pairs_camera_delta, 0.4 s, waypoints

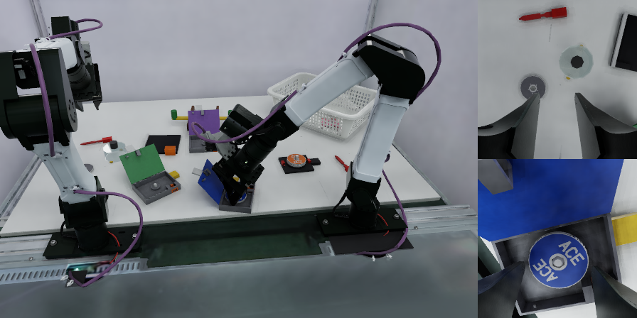R -5 86 910, -48 57 67, 43 -51 75, 68. L -406 -148 944, -19 16 97, 96 -15 22, 39. Camera 607, 0 -83 -56

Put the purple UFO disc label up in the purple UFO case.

R: position x=-7 y=-24 z=-13 rotation rx=+0.5 ry=-1.3 rz=+1.9 grip=+1 | L: position x=-29 y=+51 z=+28 rotation rx=-3.5 ry=-5.1 rz=-5.6 grip=+17
